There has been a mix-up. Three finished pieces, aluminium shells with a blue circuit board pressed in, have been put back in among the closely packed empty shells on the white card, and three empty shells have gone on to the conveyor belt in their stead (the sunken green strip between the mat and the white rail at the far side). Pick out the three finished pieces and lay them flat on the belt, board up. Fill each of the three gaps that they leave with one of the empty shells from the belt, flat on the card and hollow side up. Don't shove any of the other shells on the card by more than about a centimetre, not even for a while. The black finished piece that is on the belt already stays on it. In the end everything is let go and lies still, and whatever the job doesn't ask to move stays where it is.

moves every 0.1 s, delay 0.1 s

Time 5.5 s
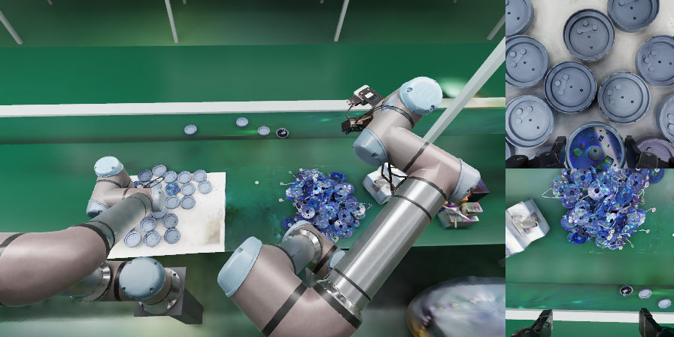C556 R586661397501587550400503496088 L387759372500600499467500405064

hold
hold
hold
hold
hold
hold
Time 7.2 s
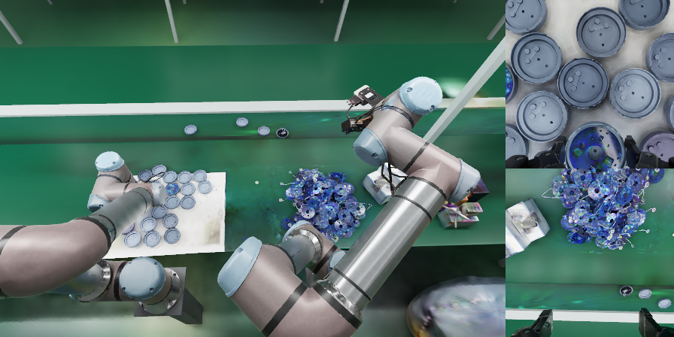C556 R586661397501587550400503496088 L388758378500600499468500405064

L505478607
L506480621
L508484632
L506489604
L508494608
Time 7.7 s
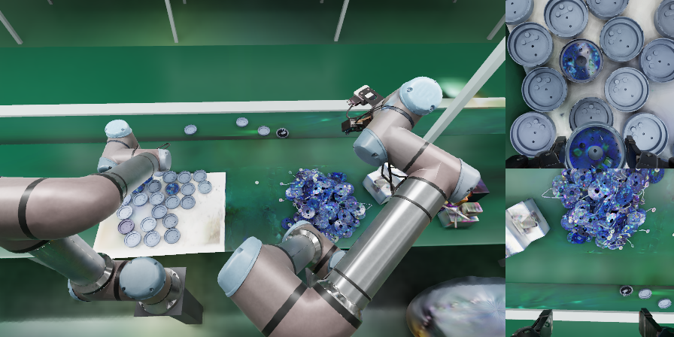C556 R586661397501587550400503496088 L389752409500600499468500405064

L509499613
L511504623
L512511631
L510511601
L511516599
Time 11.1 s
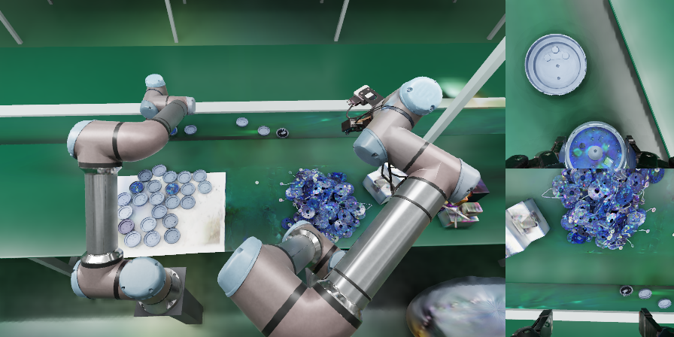C556 R586661397501587550400503496088 L397769490500600499467500405064

L500488500500500500506
L500483500500500500512
L500478501501500500509
L500481501501500500510
L500486501501500500510
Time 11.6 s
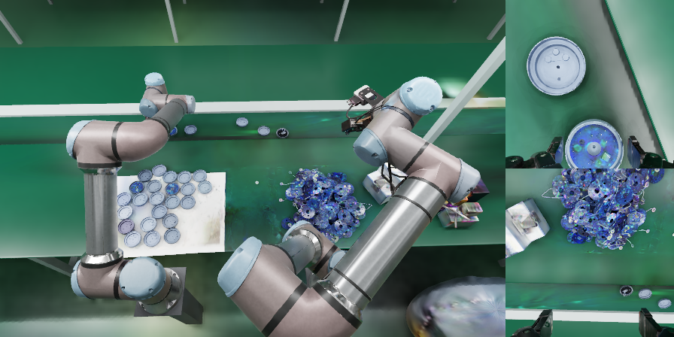C556 R586661397501587550400503496088 L397767490500600499467499405073

L500490501
L500494501
L500495501
L500496501
L500497501
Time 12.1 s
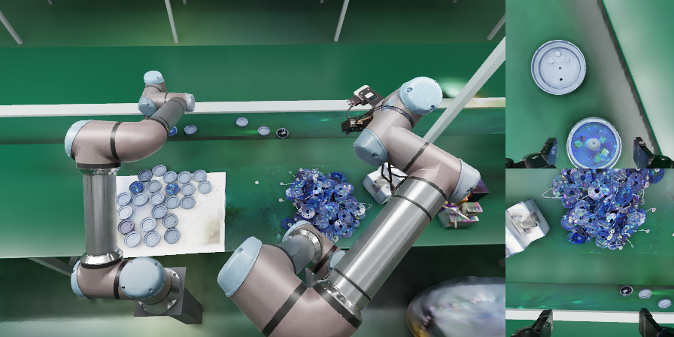C556 R586661397501587550400503496088 L397764490500600500467500405080

L500498501
hold
hold
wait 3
L524504504
L570509509
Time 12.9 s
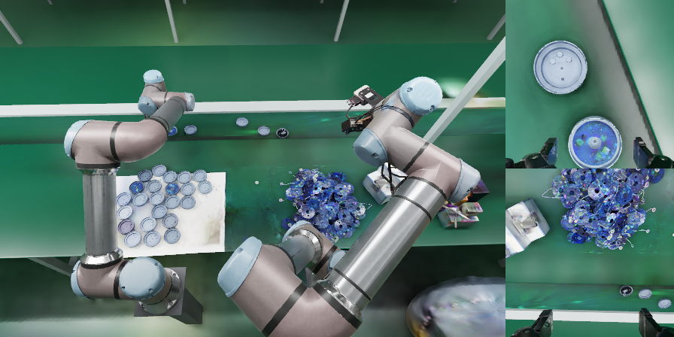C556 R586661397501587550400503496088 L397763491500600500467500405080

L594512511
L584512509
L561509506
L535506503
L518504501
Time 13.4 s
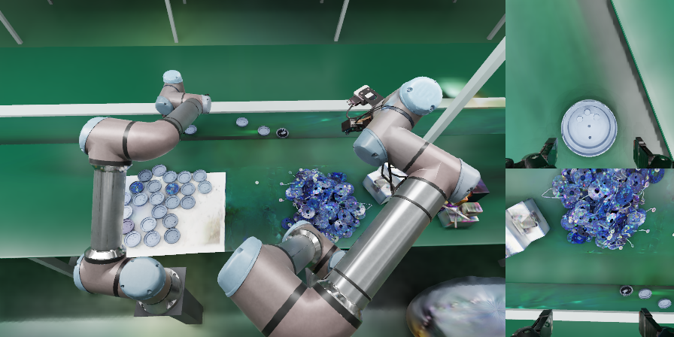C556 R586661397501587550400503496088 L417765493500600500467500405080

L508503500
L504502500
L501502500
hold
hold
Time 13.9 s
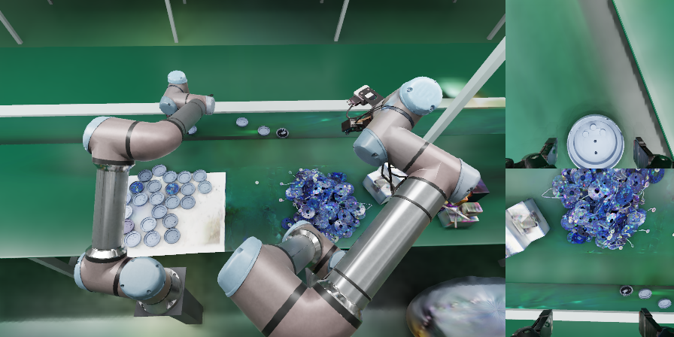C556 R586661397501587550400503496088 L421766494500600500467500405080

hold
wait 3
L499503500
L500508500
L500510500
L500512500
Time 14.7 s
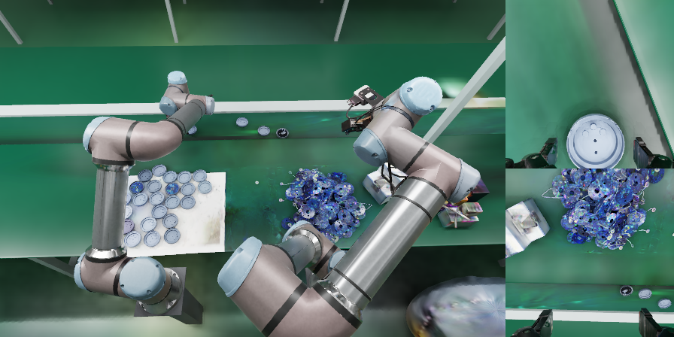C556 R586661397501587550400503496088 L421767494500600500467500405080

L500511499
L500510499
L501507499
L501504499
L501502499500500500468
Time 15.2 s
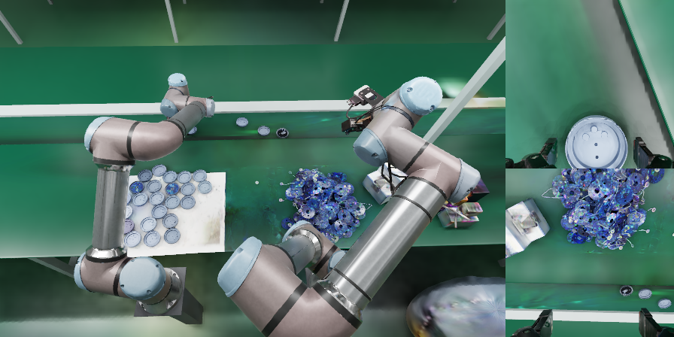C556 R586661397501587550400503496088 L420770494500600500467500405080

L501501499500500500468
L501500499500500500468
L501499499
L501498499500500500482
L501497499499500500485
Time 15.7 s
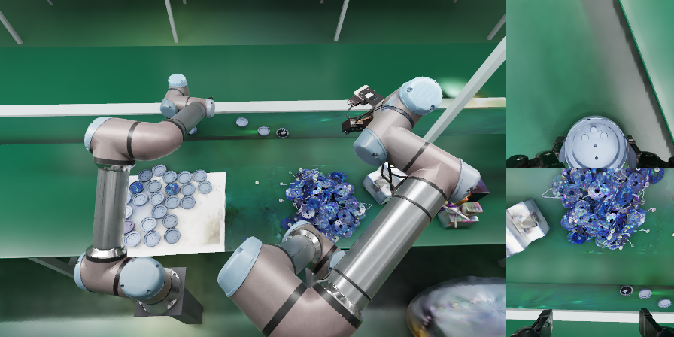C556 R586661397501587550400503496088 L420770494500600500467500405064

L501491499499500500485
L501486500499500500485
L501480501
L501475501
L501476501
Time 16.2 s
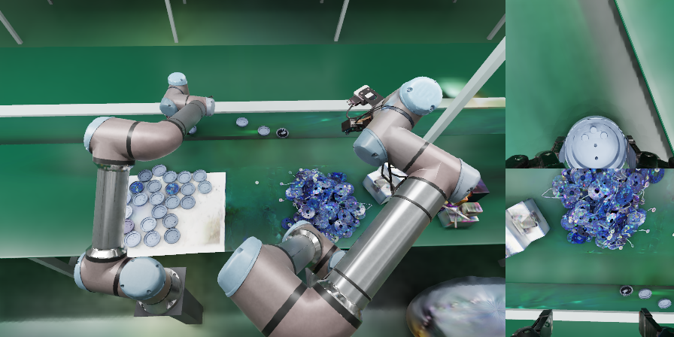C556 R586661397501587550400503496088 L420768493500600499467499405064

L501482501
L501487501
L501492501
L501494501
L501496501
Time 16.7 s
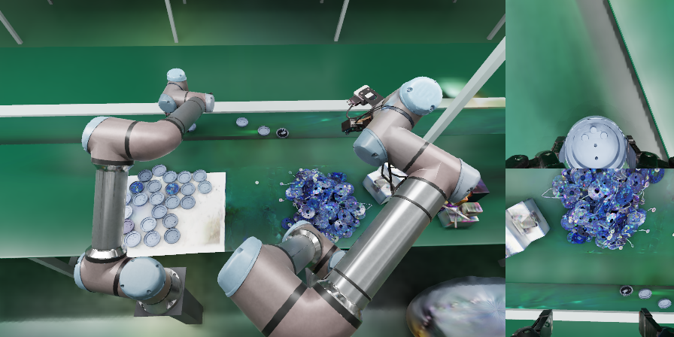C556 R586661397501587550400503496088 L420764493500600499467499405063

L501497501
L501498501
hold
hold
hold
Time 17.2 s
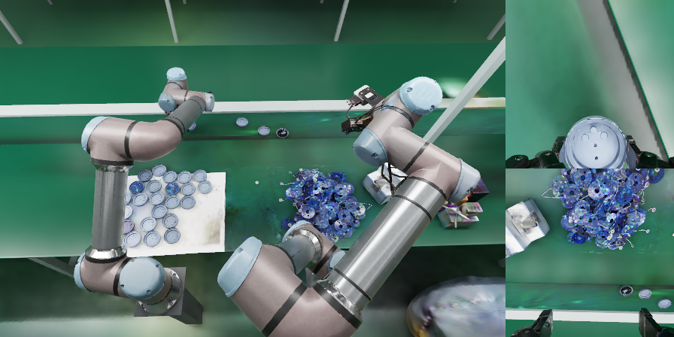C556 R586661397501587550400503496088 L421762494500600499467500405063

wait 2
L498500497
L494497491
L488492480500502500490
L480486467
L471480452500504500490
L464476436500505500490
L459474420500506500490
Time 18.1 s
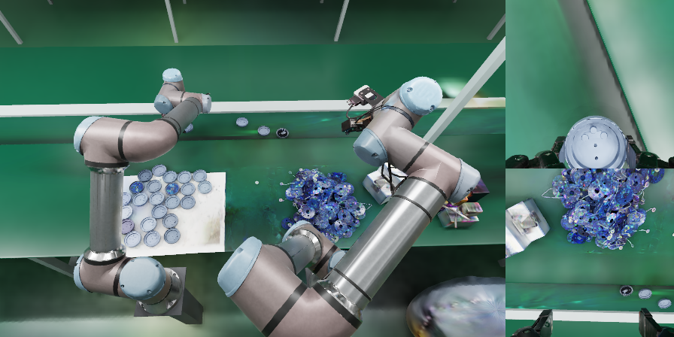C556 R586661397501587550400503496088 L417759487500600499466500406063

L455474404500507500490
L452476390500508501490
L451480377500508501490
L462487402500506501490
L463491394500506500490
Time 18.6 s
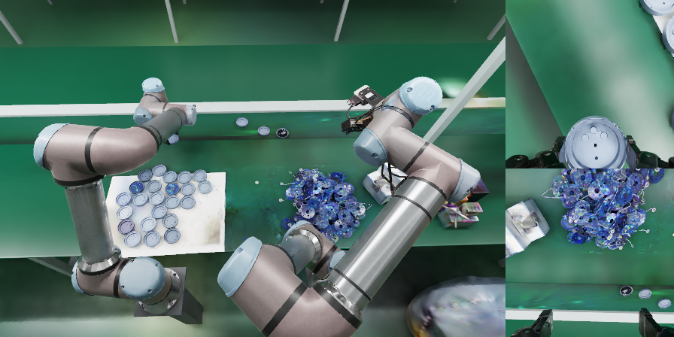C556 R586661397501587550400503496088 L404751458500600500459500409063

L465496386500506500490
L464501372500507500490
L472503397500506500490
L474508391500506500490
L476513388500506500490
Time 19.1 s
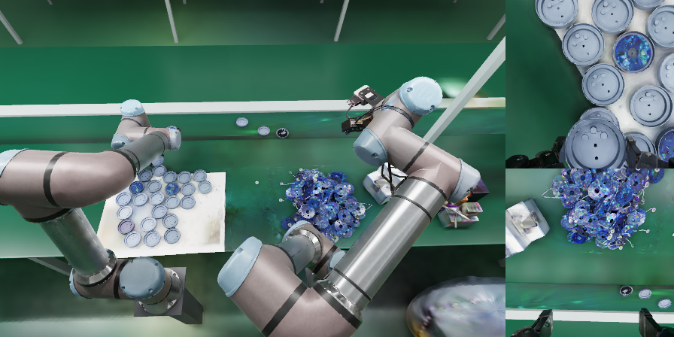C556 R586661397501587550400503496088 L394750425500600500453500412063

L477517381500507500490
L479521379500507500490
L482524385500506500490
L486524398500505500490
L490522416500504500490
